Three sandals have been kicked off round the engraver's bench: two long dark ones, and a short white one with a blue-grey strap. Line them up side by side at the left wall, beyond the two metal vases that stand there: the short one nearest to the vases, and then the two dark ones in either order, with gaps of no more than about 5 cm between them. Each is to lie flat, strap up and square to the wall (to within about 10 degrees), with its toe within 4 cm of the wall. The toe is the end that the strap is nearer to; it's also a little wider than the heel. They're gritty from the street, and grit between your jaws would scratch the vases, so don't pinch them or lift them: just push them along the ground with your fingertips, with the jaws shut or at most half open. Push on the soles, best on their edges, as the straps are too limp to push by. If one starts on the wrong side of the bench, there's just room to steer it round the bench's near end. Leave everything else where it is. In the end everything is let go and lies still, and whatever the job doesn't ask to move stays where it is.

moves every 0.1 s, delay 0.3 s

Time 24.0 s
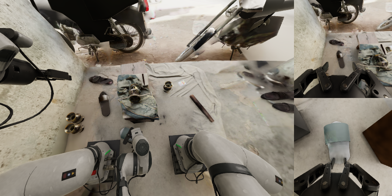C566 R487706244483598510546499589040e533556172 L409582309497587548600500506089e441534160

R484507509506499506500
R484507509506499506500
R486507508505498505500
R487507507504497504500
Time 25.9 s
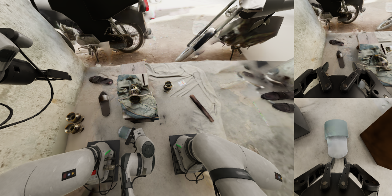C566 R489706246477596514539496592040e537561167 L409582309497587548600500506089e441534160

R499506501498493498500
R497505501499495499500
R494505501499497499500
R491505502499497500500
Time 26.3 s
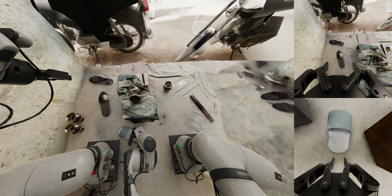C566 R494707245481598508527498596040e537560167 L409582309497587548600500506089e441534160

R488505503
R488505504
R489505504
R492504504
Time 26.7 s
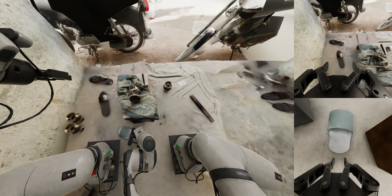C566 R493708245481598507525498597040e537561167 L409582309497587548600500506089e441534160

R494504504
R496503503
R497503503
R497503502
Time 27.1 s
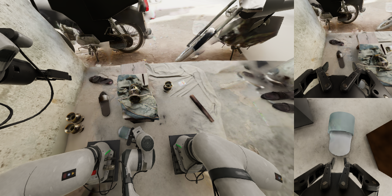C566 R491708245481598507525498597040e536562167 L409582309497587548600500506089e441534160

R497502502
R497502502
R497502502
R497502502
R497502502
R497502503
R497501503
R498501501
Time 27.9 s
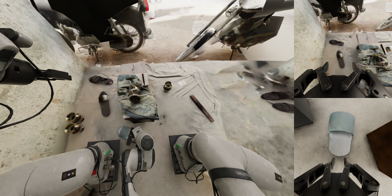C566 R491709245481598506524499597040e536562167 L409582309497587548600500506089e441534160

hold
hold
hold
hold
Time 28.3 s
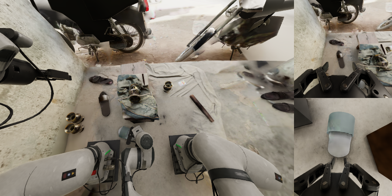C566 R490709246481598506523499597040e535564167 L409582309497587548600500506089e441534160

hold
R493499498500501500500
R486498497501502500500
R484499491501506501500
R485499487502510502500
R480500488504515503500
R476501489505519504500
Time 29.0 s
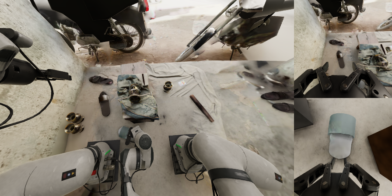C566 R488709245481598505524500597040e535564167 L409582309497587548600500506089e441534160

R473502491505519506500
R473502495506516508500
R476502500506513508500
R483502503505510507500
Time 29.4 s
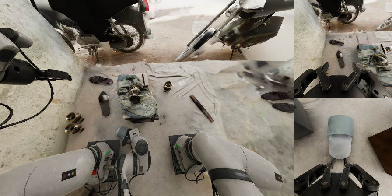C566 R482709242479597510538499592040e536565166 L409582309497587548600500506089e441534160

R487502506506508507500
R489502507506506508500
R489501506507506508500
R490501506508505508500
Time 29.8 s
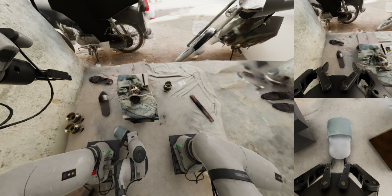C566 R475710241475595516548498587040e536567165 L409582309497587548600500506089e441534160

R492500506507503507500
R492499506507503507500
R492498507508503508500
R493497507507502506500
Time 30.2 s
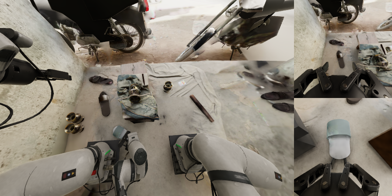C566 R472710242469593521553499585040e537571163 L409582309497587548600500506089e441534160

R495496506506501504500
R496496506504501503500
R497496505503501503500
R497496505503502503500
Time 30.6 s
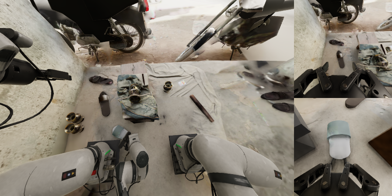C566 R471711242465590525554498584040e540575161 L409582309497587548600500506089e441534160

R498496504503501502500
R498496504503501502500
R499496503503501502500
R499496503502501502500
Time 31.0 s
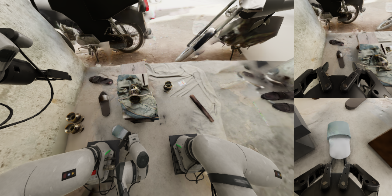C566 R470711243464590526555498584040e541576160 L409582309497587548600500506089e441534160

R499496503502501502500
R499496503502501502500
R499496503502501502500
R499496503502501502500
R499496503503501501500
R499497502
R500498501
hold
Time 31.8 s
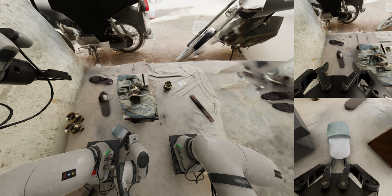C566 R470710243463589526555498583040e541577160 L409582309497587548600500506089e441534160

hold
hold
R499500503502498503500
R498500505504496506500
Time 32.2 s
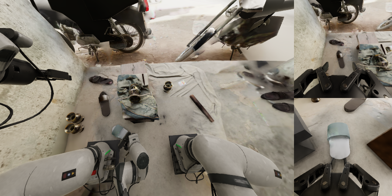C566 R469710244463589528556497583040e541577160 L409582309497587548600500506089e441534160

R494500506507496510500
R491500506509497513500e548557476
R483502509510499512500e542561481
R475503513510500511500
R470503521507500509500
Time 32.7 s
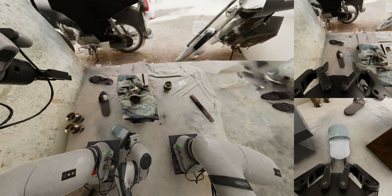C566 R469709244457585531555498583040e545581157 L409582309497587548600500506089e441534160

R468504529505499507500
R469503534503497506500e498548508
R471505533501496505500e496543510
R479506525500497503500
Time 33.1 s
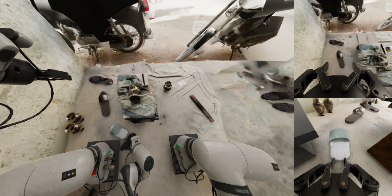C566 R464709247448577537554496584040e554595154 L409582309497587548600500506089e441534160

R483507522500497502500
R485507517500497502500
R487508515499497501500
R488508514499497501500e485509509
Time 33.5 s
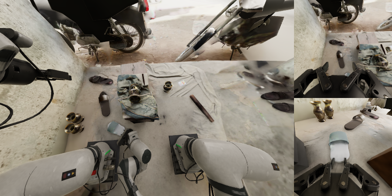C566 R456708255442573538551496586040e554606155 L409582309497587548600500506089e441534160

R491508511e483502508
R492508510
R492507510498498500500
R492507510498498500500e496514507
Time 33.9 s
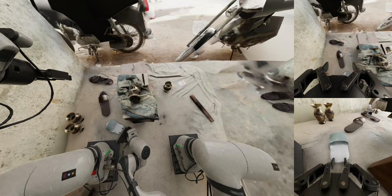C566 R453708259440571537549496587040e554611157 L409582309497587548600500506089e441534160

R493507509
R496506507
R498504506
R499504506
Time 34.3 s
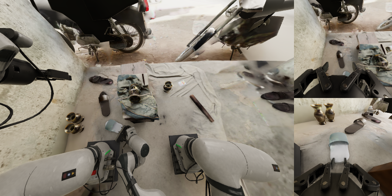C566 R450708260439570536547496588040e552612158 L409582309497587548600500506089e441534160

R500504505
R500504505
R500504505
R500504505
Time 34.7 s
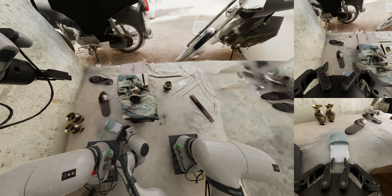C566 R450708261438570536546496588040e552613158 L409582309497587548600500506089e441534160

R500504505
R501504505
R501504506
R502503506
R502503506
R503503506
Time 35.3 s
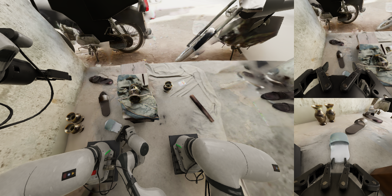C566 R449708260438570535547497588040e552613159 L409582309497587548600500506089e441534160

R503503506
R503503506
R503503506
R503503506
R503503506
R503502506
R503502506
R503502506
R503502506
R503502506
R503501506
R513500498501502499500 L498514505497504502460
R523498491501504499500 L497528510494508505460
R532497483501505499500 L495540514492511507460
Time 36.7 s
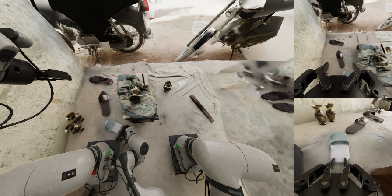C566 R449709261438571534546498589040e552613159 L409582309497587548600500506089e441533161

R535494471499508497500 L494548518491513508464
R532490458497510496500e510447482 L494551519491514509474
R526483449495511496500 L493550519491515508484
R528478442492512495540 L492549518491516508494
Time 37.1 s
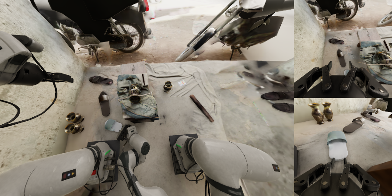C566 R453710263440571537549496587040e553613158 L408589310496590544600504500061e439529165

R532475440490512493540 L491548517491516507500
R537476441488513491540 L491547516491516507500
R538475443486513490535e477387507 L490547515492516506500
R537474444484513488525e469381521 L489547515492517506500
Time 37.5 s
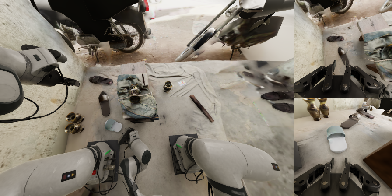C566 R460709256447573543556493582048e554605156 L406603315494593536598512486040e436519176

R535472447484513488516 L489545515492517506500
R531471450484511490506 L488545515492517505500
R525470453484510491500 L488545516492518505500
R520469457485508492500e469402556 L488544516492517505500
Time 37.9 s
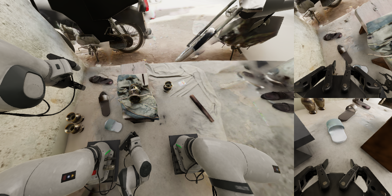C566 R470706246460581542564492576086e549584156 L404617317493596528594515470040e432512191

R512471464488506495500 L487546515493517505500
R504473470491504499500 L487547515493518505500
R500475476494502501500 L487546514493518504500
R500478479497500501500 L487546514493518504500
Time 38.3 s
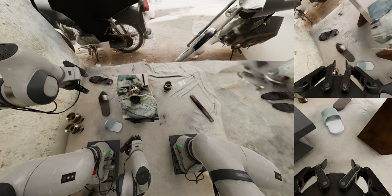C566 R478704239474589537571492570089e539564164 L402631320493597521588516455040e428507207

R500481480 L486547514493519504500
R499482481 L487546514494518503500
R497481482 L487547513494519503500
R496480483498499502500 L487548512494519502500
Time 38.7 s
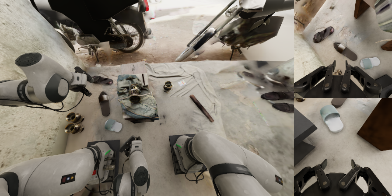C566 R479702237476591533573494568089e536557170 L399644322493599515578515440040e425506224

R495480484498499502500e510478505 L488545511495518501500
R495480483498499502500 L489547511495518500500
R495480483498500502500 L489548510495519499500
R495480482497500502500 L490544510496518498500
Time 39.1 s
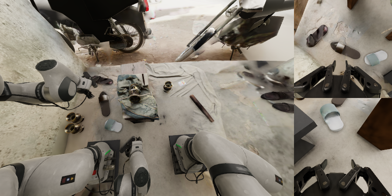C566 R480703236476591534572493569089e536557169 L396658324492599510566513426040e422509241

R495481482497499502500 L490545509496518497500
R495481482497499503500e512479503 L490545509496519496500
R495481482497499503500e512479503 L491540508497517495500
R495481481497499503500 L493536507497515494500
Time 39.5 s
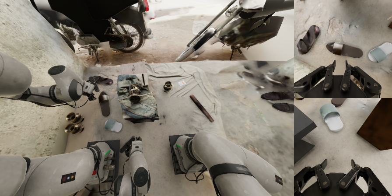C566 R480703237477591534572493569089e536557169 L394671325495600506551507414040e420514256

R495481481497499503500 L494531507498513494500
R495481481497499503500 L495526506499512494500
R495481481497499503500 L497520506499509495500
R494481481497500503500 L498516505500506496500
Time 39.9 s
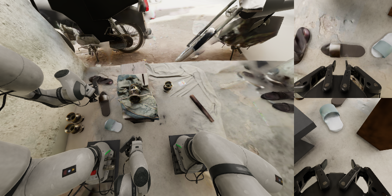C566 R480702237477591534572493569089e536557169 L392683326500600501536501407040e413521266

R495482482497500502500 L500513504500504498500
R496485485497500502500e511483501 L501510504
R496487489e510487500 L501509503
R497489490 L500509504
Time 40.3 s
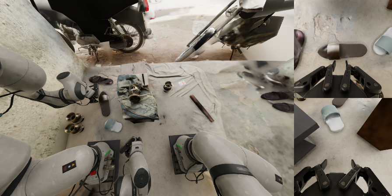C566 R480701235476591534572494569089e537556169 L391689326504600499529498404040e408526271

R497492489 L500509503
R497493489 L500508503
R496494490 L499505503
R495494490 L499502503
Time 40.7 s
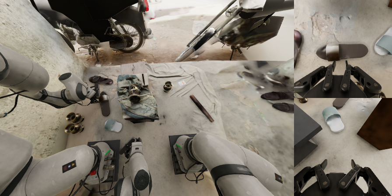C566 R480699235476591534572494569089e539555169 L391692326504600499528497404040e407528273

R495494490 L499500503
R495494490 L499499503
R495494490 L499499503
R495494490 L500499502
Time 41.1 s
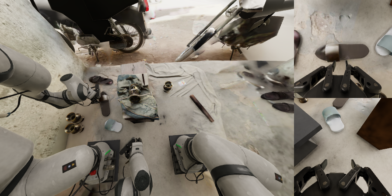C566 R480699235476591534572494569089e539555168 L391694326504600498528497404040e406530274

R496494490
R497495492
R499496495
R500498498
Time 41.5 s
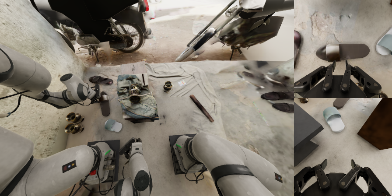C566 R479699234475591533572495569089e540554168 L391694327504600499527498404040e406530274

R501499501
R501500502
R501500502
hold
